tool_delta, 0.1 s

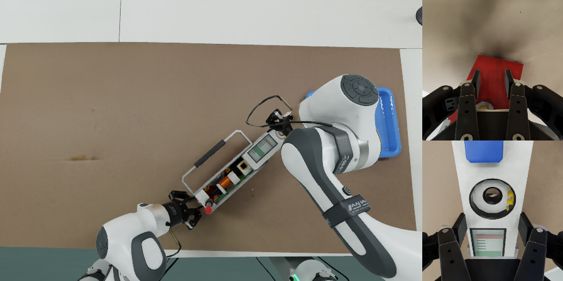R 206 720 90, -15 98 -12, 67 1 -75, 63. L -48 816 -127, 61 78 15, -57 30 76, 37. Camera 867, 0 99 11, 100 0 0

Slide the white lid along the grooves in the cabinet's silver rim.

R476501508500499502460 L500500500500500500500
